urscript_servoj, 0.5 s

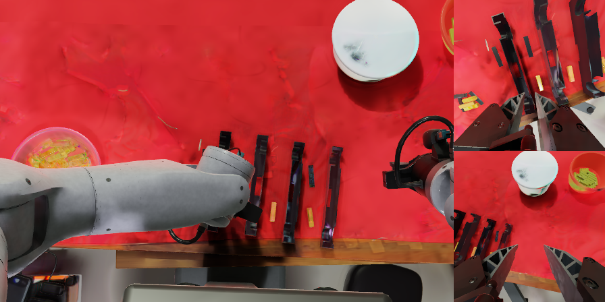R joints -93 -24 37 -105 78 22 -29, 261 -283 163, 33 5 -94, 15 -99 0, 43. L joints 61 -71 6 -73 -100 29 50, 189 28 52, 0 -1 -100, -39 -92 1, 18. Camera 98 14 1086, 19 1 -98, 4 -100 0
servoj([-1.6297, -0.4129, 0.6531, -1.8244, 1.3560, 0.3796, -0.5011]) # right
rq_move(122) # right
servoj([1.0729, -1.2459, 0.1106, -1.2824, -1.7525, 0.5121, 0.8696]) # left
rq_move(199) # left

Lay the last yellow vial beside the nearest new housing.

rq_move(118) # right
servoj([0.8034, -1.1195, 0.4760, -1.3572, -1.2438, 0.6996, 0.3278]) # left
